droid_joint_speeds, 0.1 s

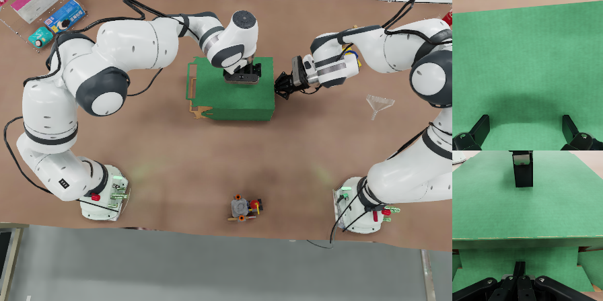R joints 1 27 26 -131 89 142 -149, 431 -154 52, -3 80 -60, 100 3 0, 0. L joints -43 35 -12 -93 9 130 123, 436 -25 126, 3 -4 -100, 0 100 -4, 91. Camera -145 23 1114, 26 0 -96, 5 -100 1

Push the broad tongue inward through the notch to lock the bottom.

[-0.02, -0.38, -0.12, -0.21, -0.45, 0.00, 0.44, 1.00, 0.00, 0.00, 0.00, 0.00, 0.00, 0.00, 0.00, 0.00]
